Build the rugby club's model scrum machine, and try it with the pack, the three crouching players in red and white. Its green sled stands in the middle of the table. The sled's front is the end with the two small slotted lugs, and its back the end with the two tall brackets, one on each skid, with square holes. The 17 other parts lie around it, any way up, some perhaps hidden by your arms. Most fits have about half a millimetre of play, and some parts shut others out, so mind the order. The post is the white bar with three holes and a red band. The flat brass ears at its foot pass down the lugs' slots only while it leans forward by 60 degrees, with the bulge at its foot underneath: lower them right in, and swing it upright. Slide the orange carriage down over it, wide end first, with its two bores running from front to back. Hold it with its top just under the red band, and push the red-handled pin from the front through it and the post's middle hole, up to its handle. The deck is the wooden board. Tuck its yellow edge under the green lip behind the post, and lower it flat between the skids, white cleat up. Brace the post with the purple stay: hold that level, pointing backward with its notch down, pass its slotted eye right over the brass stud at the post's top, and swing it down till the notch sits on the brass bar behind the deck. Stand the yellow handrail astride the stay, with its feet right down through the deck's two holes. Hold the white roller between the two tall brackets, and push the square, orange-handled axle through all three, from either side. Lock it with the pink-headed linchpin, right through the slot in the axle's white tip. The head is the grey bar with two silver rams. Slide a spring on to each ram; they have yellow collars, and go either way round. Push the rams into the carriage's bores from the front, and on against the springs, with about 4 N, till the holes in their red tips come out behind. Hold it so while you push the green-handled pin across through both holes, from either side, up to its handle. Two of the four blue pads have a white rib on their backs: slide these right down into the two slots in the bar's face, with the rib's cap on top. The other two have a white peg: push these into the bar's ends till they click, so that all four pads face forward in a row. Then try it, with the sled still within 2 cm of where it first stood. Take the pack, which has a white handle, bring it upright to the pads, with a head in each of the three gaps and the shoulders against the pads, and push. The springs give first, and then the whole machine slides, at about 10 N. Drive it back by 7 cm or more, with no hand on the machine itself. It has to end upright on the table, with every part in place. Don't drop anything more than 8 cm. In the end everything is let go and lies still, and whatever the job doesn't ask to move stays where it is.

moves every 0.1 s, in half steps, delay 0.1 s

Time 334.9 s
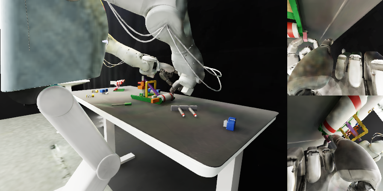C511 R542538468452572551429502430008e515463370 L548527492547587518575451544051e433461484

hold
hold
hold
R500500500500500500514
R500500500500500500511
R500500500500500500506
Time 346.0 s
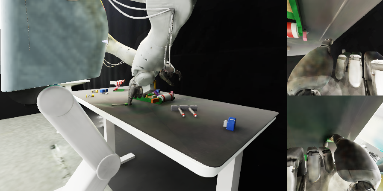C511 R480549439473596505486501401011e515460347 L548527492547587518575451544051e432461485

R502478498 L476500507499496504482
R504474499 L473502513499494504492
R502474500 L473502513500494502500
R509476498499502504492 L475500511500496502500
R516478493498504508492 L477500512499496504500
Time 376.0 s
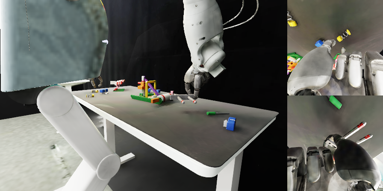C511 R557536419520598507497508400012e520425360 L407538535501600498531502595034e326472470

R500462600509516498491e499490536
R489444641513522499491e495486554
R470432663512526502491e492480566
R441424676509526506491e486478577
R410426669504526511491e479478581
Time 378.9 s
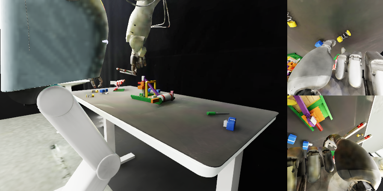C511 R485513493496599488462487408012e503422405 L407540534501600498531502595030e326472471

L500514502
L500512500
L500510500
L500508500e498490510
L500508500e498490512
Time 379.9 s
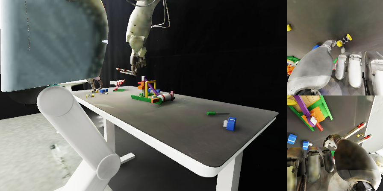C511 R485513493496599488462487408012e503422405 L407545535501600498531502595030e327472473

L500506500
L500508500
L500508500
L502508500e500494508
L502508500e500492508
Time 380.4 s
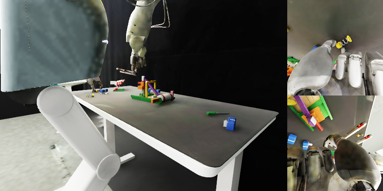C511 R485513493496599488462487408012e503422405 L407547535501600498531502595030e327472473

L500504502
hold
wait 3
L500502500502500500493
L502502500502500500493
L502502500
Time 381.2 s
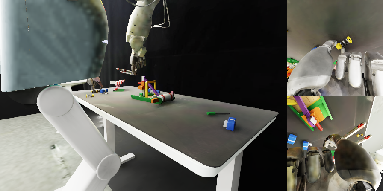C511 R485513493496599488462487408012e503422405 L407548535501600499531501595024e327471474

hold
hold
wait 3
L500502500500500498478
L500500500500500498478
L500500498500500500486
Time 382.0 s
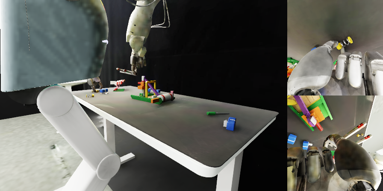C511 R485513493496599488462487408012e503422405 L407548535501600499531500595017e328472474

L500500498500500500486
L500500500500500500486
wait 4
L501480496
L504458493
L514454472501514494490
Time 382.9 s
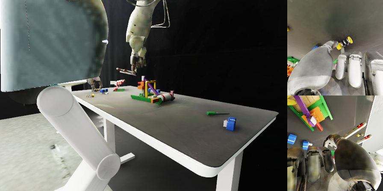C511 R485513493496599488462487408012e503422405 L407544534501600499531500595017e326470473

L526458454502528488490
L520474461502522492490
L512484474501514494490
L510486480501514494490
L512488480501514494490e492474511
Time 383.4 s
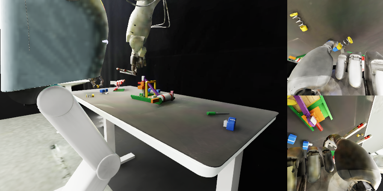C511 R485513493496599488462487408012e503422405 L412537525509600500548496588017e322464472

L513488478501512494490e493474513
L507492485500508498490
L507492485500508498490
L510488480501512494490
L513486478501514494490
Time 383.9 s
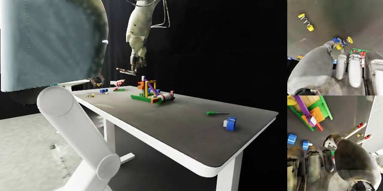C511 R485513493496599488462487408012e503422405 L414534521513599500556493583017e321460473

L513488478499512494490e496480509
L513488478501512494490e496478511
L507492485500508498490
L507492485500508498490
L510490480501512494490
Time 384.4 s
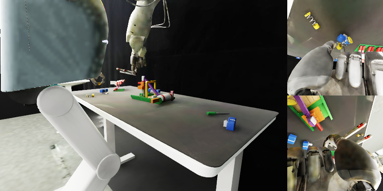C511 R485513493496599488462487408012e503422405 L417531516517599498564490576017e320456474

L513488478501514494490
L513488478501512494490e500480512
L513488478501512494490e499478514
L507494485498508498490
L507492485501508496490
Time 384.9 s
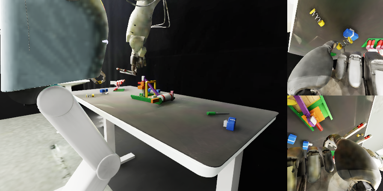C511 R485513493496599488462487408012e503422405 L420528511522598497571486569017e319453476

L510490480501512494490
L513490478501512494490e502486511
L513488478501512494490e503482515
L513488478501514496490
L509492486498508498490
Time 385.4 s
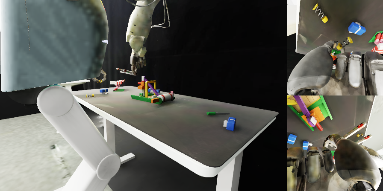C511 R485513493496599488462487408012e503422405 L423526506526596496577482561017e319451477

L509492486501508496490
L510490480501512494490
L511488478501512494490
L513488478501512494490e505484515
L513490478501512494490e506482520
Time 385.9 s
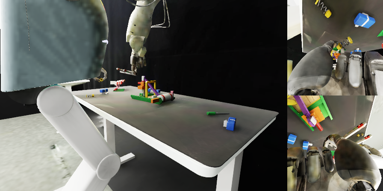C511 R485513493496599488462487408012e503422405 L426523501530595494582478553017e320450478

L510494484500508498490
L509492486500510498490
L510490480501512494490
L513488478501512494490
L513488478499512496490
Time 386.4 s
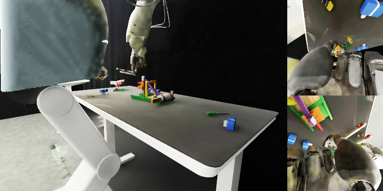C511 R485513493496599488462487408012e503422405 L429521496533594491586474545017e321447481

L513488478499514494490
L509492486501508496490e507486516
L509492486501508496490e508484518
L511490478501512494490
L513490476501514494490
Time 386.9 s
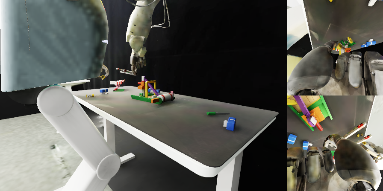C511 R485513493496599488462487408012e503422405 L432518491537592488589469535017e322445484

L513490476501514496490
L513488478501512494490
L507492485501508496490
L507492485501508496490
L512490480501512494490
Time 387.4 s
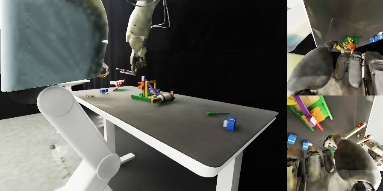C511 R485513493496599488462487408012e503422405 L434516487539591485590466526017e324444487

L513488478501514494490e516488522
L513488478501512496490
L513490476499512496490
L509492486499508496490
L509492486501508496490
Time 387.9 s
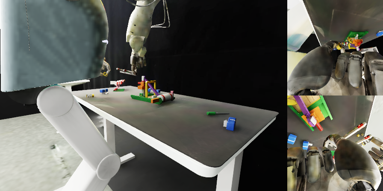C511 R485513493496599488462487408012e503422405 L438513481541589481591461516017e327442491

L512490480501512494490
L513488478501514494490
L513488478501512494490
L513488478501512494490
L509492486501508496490
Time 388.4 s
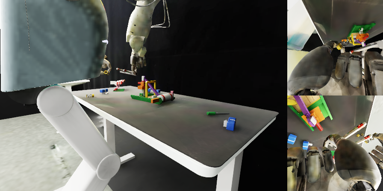C511 R485513493496599488462487408012e503422405 L441510476544587477590456505017e332440496

L509492486501508496490
L512490480501512496490
L513488476501514496490
L513488478501512494490
L512490480501512494490
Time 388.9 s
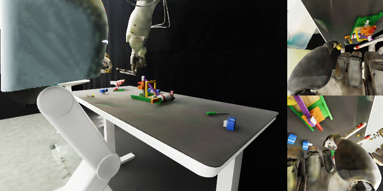C511 R485513493496599488462487408012e503422405 L444507471545585473588452496017e337437501

L509494486501508496490
L509494488500506498490
L509492486500508498490
L509492486499508496490
L509494488499508496490
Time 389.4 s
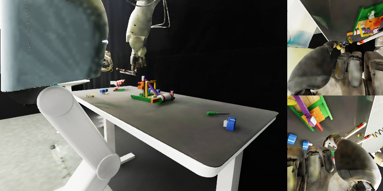C511 R485513493496599488462487408012e503422405 L447505467546584470586449489017e343434505

L508494489500506498490
L506494491500506498490
L506494491
L506496491500504498490
L506496493500504498490
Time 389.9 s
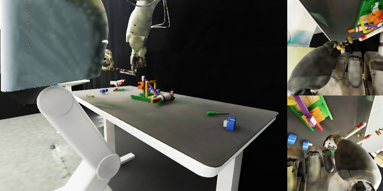C511 R485513493496599488462487408012e503422405 L449504465546583468584448484017e347432508

L505496495500504498490
L503496495e517488508
L503498495500504498490e517488508
L507496497
L506498499
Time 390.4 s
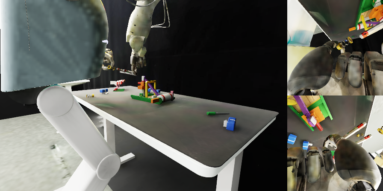C511 R485513493496599488462487408012e503422405 L450503464546582467582446481017e351431509

L508498502500502500490
L508498502500504498490
L508498500
L508498500
L508498502498502500490
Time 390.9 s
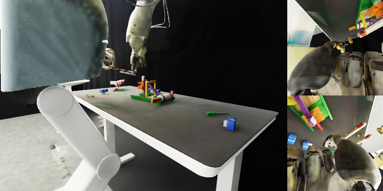C511 R485513493496599488462487408012e503422405 L452503464546582466582446479017e354430511

L504500501
hold
hold
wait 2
L501500504
L502500509
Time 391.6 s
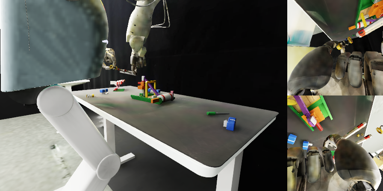C511 R485513493496599488462487408012e503422405 L453503464546582465581446479017e355429511

L500500508498502500490
L501500506496502499490
L501502506
L499502504
Le492510498
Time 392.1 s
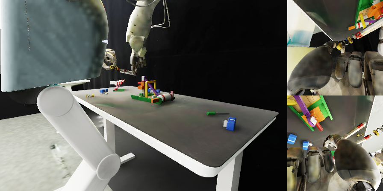C511 R485513493496599488462487408012e503422405 L453503466546581464581445479017e356429511

Le492510498
hold
hold
hold
L501500504
L503500507
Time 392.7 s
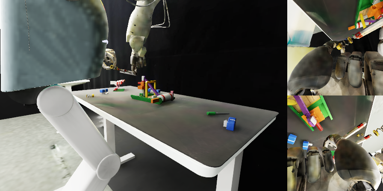C511 R485513493496599488462487408012e503422405 L453503467546581464581445479017e355430511

L505500507
L505502507
L503502507
L503500505
L503500505
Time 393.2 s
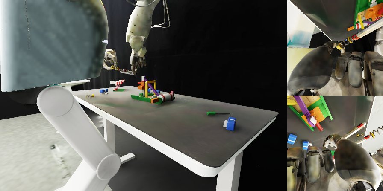C511 R485513493496599488462487408012e503422405 L454504469546581464581445480017e356430511

L501502504e492514498
L501502504e492514498
L501502506
L503500507
L503502507
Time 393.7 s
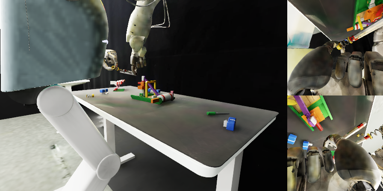C511 R485513493496599488462487408012e503422405 L454504470546581464581445480017e355431511

L503502507
L503500507
L503500507
L503500505
L503500505
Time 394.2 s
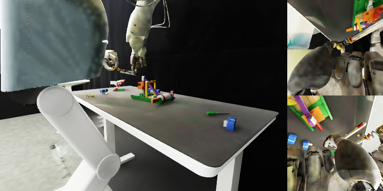C511 R485513493496599488462488408012e503422405 L455504472546581464581445479017e357431512

L503502505498500500490
L505502507
L503502507
L503502507
L503502507
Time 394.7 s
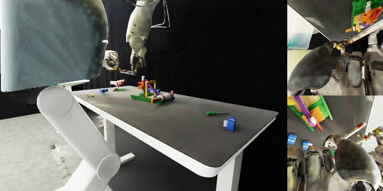C511 R486513493496599488462488408012e503422405 L456505473546581463581445480017e358431512

L503500507
hold
L502502502
L503502505
L505502507
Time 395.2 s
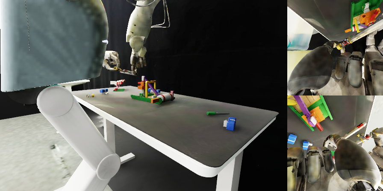C511 R486513493496599488462487408012e503422405 L456505475546581463581445480017e358431512

L503502507e498508500
L503500507e496508499
L500500508
L500502508
L501502504
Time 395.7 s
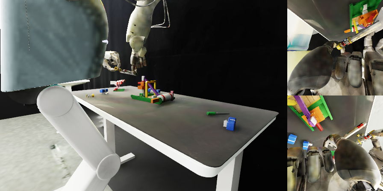C511 R486513493496599488462488408012e503422405 L457506477546581463581445480017e359432513

L503502505
L505502507
L503502507
L503502505
L503502505
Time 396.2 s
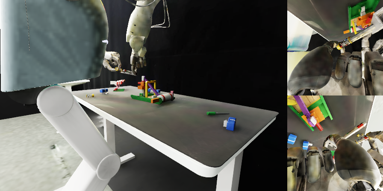C511 R486513493496599488462487408012e503422405 L458506479546581463581445480017e360431513

L503502507
L503500507
L501500504
L501500504
L503502507
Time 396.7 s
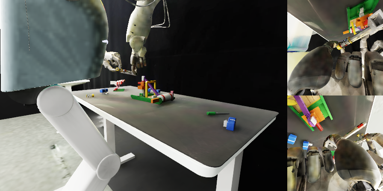C511 R486513493496599488462488408012e503422405 L458506480546581463581445480017e361431513

L505502507
L505502505
L503502505
L503500507
L503500507
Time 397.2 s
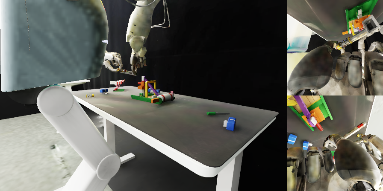C511 R486513492496599488462487408012e503422405 L459507482546581463581445480017e362431514

L501500504
hold
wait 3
L500500500498500500517
L500500500498500500517
L500500500500502500514
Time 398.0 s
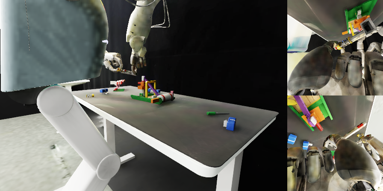C511 R486513493496599488462487408012e503422405 L459507483546581462581445480022e362431514

hold
hold
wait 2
L500498502
L498496502
L495492505
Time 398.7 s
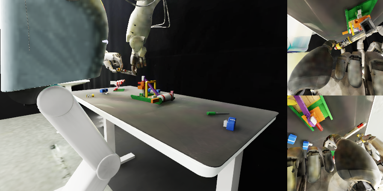C511 R486513493496599488462487408012e503422405 L459507483546580462581445479028e362431514

L492488507
L491486506
L491486506
L490484508
L488482510
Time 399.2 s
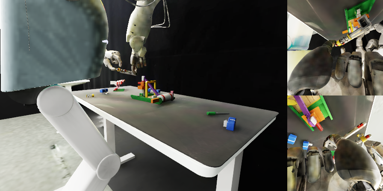C511 R486513493496599488462487408012e503422405 L457503484546581462581445479028e358431512

L492490507
hold
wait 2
Le498500500
L502498502498496502500e498498500
L503494507493492503500e496494499
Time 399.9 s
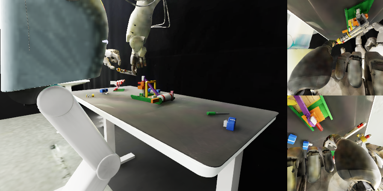C511 R486513493496599488462487408012e503422405 L456502485546580462581445480028e356431511

L502490511491488502500e495492497
L503486513489486504500e493490496
L505484517487482503500e493488496
L503482523485480505500e491486494
L504480527483476505500e489486494
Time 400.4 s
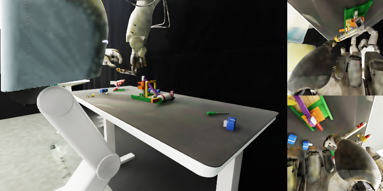C511 R486513493496599488462487408012e503422405 L457498489549578460585447500028e354428510

L504480529480474506500e487486493
L503478535476470505500e486486491
L500478539474468505500e484486490
L499478543472466506500e482486488
L496480546470464506500e480488488
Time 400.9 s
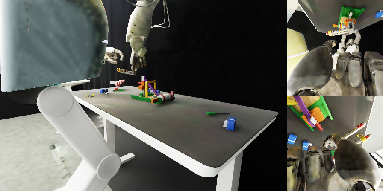C511 R486513493496599488462487408012e503422405 L457493497555572458583455532028e350424508

L494482550468462506500e478490487
L489484551466460505500e477492485
L487488552462458504500e477494485
L483490552461458502500e477496485
L480496547459458502500e477498485
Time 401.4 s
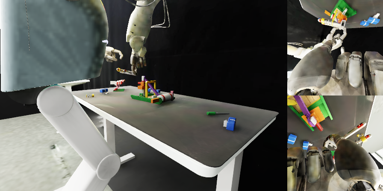C511 R486513493496599488462487408012e503422405 L453490511569559459562480576028e344422504

L478500545454458503500e477502485
L477506540453460502500e477504485
L477508534453460498500e479508485
L474514527449462498500e479510485
L476518519447464499500e481512486
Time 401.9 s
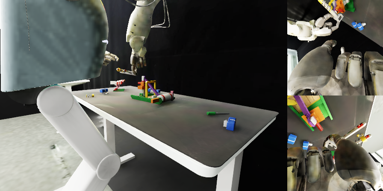C511 R486513493496599488462487408012e503422405 L446492521584542465528521594028e338423500

L479520512447466499500e482514488
L483522503447468497500e484516488
L485526495446470495500e486518491
L488526487446472495500e488518491
L492526480446474495500e489518494
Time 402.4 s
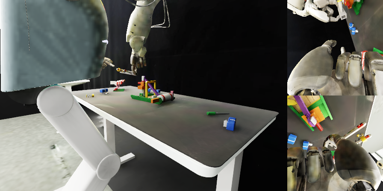C511 R486513493496599488462487408012e503422405 L442498521593526474504563578028e333426497

L497524473448478495500e491518494
L501524467450480496500e495518497
L503520464450482494500e495518497
L504518462452484494500e496516497
L508514461454486495500e498514500
